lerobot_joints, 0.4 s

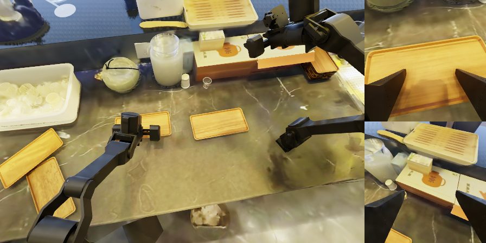R joints 1 69 73 -44 1 -1, 349 -395 283, 75 -1 -66, 1 -100 3, 86. L joints -40 112 61 2 -5 -6, 374 108 26, 56 -35 -76, -53 -85 0, 85. Camera 23 105 732, 37 -21 -91, -51 -86 0
{"right_j1.pos": 1.3, "right_j2.pos": 69.5, "right_j3.pos": 72.7, "right_j4.pos": -44.4, "right_j5.pos": 1.3, "right_j6.pos": -0.6, "right_grip.pos": 100, "left_j1.pos": -39.9, "left_j2.pos": 111.8, "left_j3.pos": 60.7, "left_j4.pos": 1.7, "left_j5.pos": -5.2, "left_j6.pos": -6.1, "left_grip.pos": 99}

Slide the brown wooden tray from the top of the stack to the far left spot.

{"right_j1.pos": 1.3, "right_j2.pos": 69.5, "right_j3.pos": 72.7, "right_j4.pos": -44.4, "right_j5.pos": 1.3, "right_j6.pos": -0.6, "right_grip.pos": 100, "left_j1.pos": -43.8, "left_j2.pos": 111.6, "left_j3.pos": 59.7, "left_j4.pos": 1.5, "left_j5.pos": -8.1, "left_j6.pos": -9.9, "left_grip.pos": 100}
